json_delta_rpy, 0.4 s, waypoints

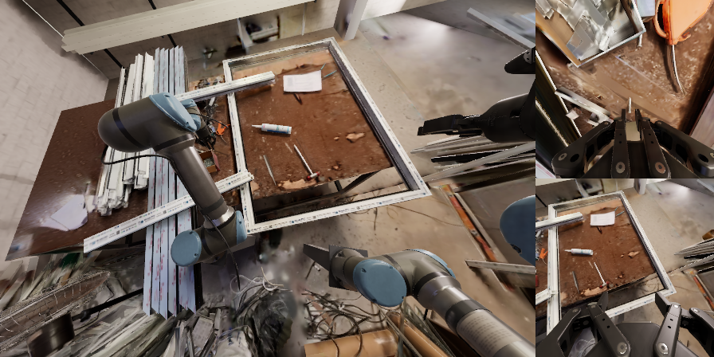R 379 -368 568, 48 0 -87, 2 -100 1, 87. L 587 533 38, -25 -9 -96, 31 -95 0, 21. Camera 84 -5 904, 35 12 -93, 14 -99 -8

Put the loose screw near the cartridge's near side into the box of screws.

{"left": {"position": {"x": -6.2, "y": -2.3, "z": -22.7}, "rotation": {"roll": 0.0, "pitch": 0.0, "yaw": -0.1}}}
